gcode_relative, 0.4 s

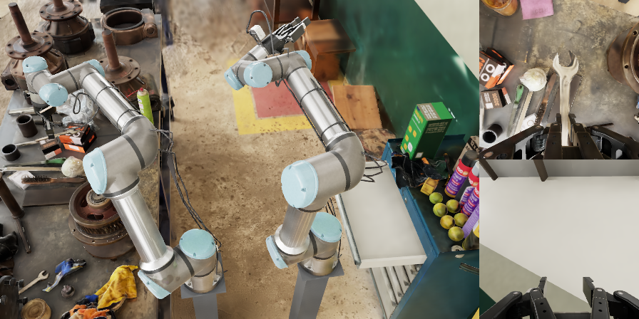R 483 -209 1390, 43 -83 37, -86 -25 45, 56. L 497 727 991, -4 13 -99, -97 -24 1, 13. Camera -790 202 2138, 67 -10 -73, -15 -99 0

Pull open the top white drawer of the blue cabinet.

T1 G91 G1 X-0.3 Y-0.4 Z-0.5 A-0.2 B0.0 C0.0 S55.7
T2 G91 G1 X0.0 Y0.0 Z0.0 A0.0 B0.0 C0.0 S0.0
